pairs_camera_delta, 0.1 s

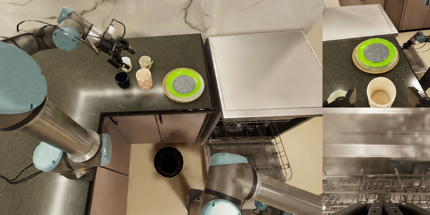R 684 518 1179, 5 -17 98, -100 4 6, 0. L -140 -224 813, 74 40 54, -17 89 -42, 87. Camera 1662, -7 -44 -89

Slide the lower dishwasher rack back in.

R: position x=-1 y=-22 z=+12 rotation rx=+0.0 ry=-0.3 rz=+0.0 grip=-1 | L: position x=+0 y=+0 z=+0 rotation rx=+0.0 ry=+0.1 rz=+0.0 grip=+1
